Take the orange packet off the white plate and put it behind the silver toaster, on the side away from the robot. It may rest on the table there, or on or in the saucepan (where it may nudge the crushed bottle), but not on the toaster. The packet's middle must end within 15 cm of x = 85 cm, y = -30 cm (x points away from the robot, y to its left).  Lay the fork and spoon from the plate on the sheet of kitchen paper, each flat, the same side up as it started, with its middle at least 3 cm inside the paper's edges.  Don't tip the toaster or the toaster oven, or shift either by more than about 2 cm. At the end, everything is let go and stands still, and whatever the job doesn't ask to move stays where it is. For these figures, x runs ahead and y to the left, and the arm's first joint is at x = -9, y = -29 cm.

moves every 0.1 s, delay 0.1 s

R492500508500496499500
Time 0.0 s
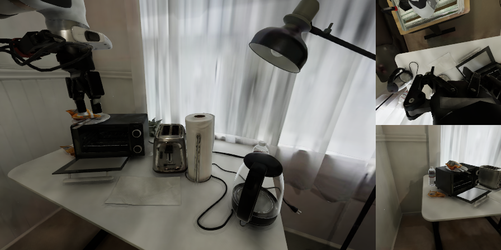C519 R431530353511599489418515555088e410441243

R483500515500492497500
R469500528500485495500
R461499539500480493500
R456499546500476492500
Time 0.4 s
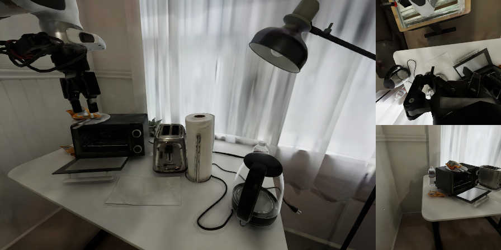C519 R424530358515598491413518545088e410440247

R454499550500475491500
R454499552499475492500
R453499553499475492500
R453499553499475492500
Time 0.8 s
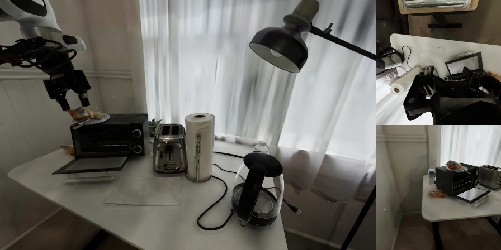C519 R409530370527596497406527523088e412438257

R452500554499475492500
R452500554499475493500
R451500554498475493500
R450500555498475493500
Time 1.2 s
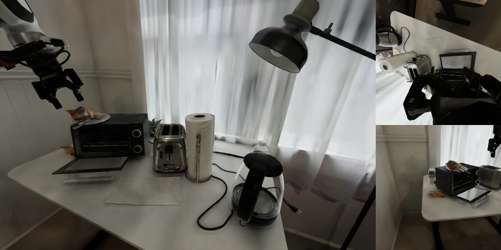C519 R395530384535593505406535499088e413438272

R450500554498475493500
R450500552497476492500
R451499551497476492500
R451498551497476492500
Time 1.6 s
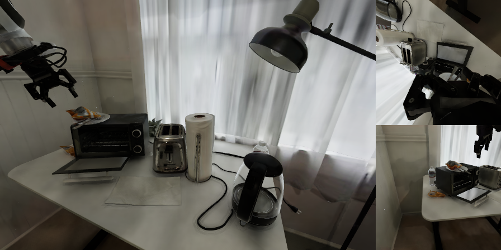C519 R382531397540591515412542478088e414441287

R451499551497476491500
R451499550497477491500
R451499550497477491500
R450499550497477491500
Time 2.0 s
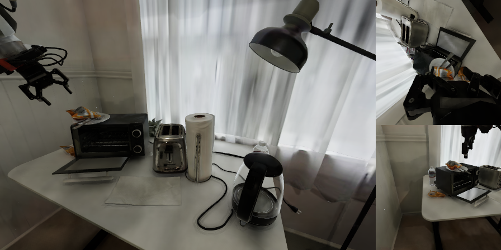C519 R367531410542587526425550457088e413447303

R451499551497477491500
R458500545497481492500
R466500540498484493500
R480499528498490495500
